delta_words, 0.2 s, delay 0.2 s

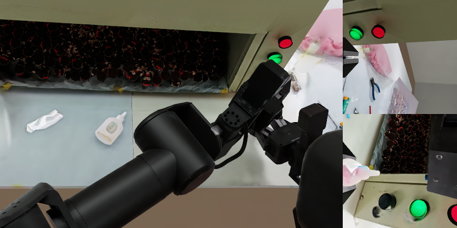R 336 820 503, -44 37 82, 88 0 47, 35. L 338 685 499, 68 20 71, 72 0 -69, 4. Camera 872, 15 85 51, 98 -18 0

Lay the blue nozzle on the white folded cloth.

R right 2 down 1 tipaway 0 close 35 L left 2 near 1 tipleft 1 close 4
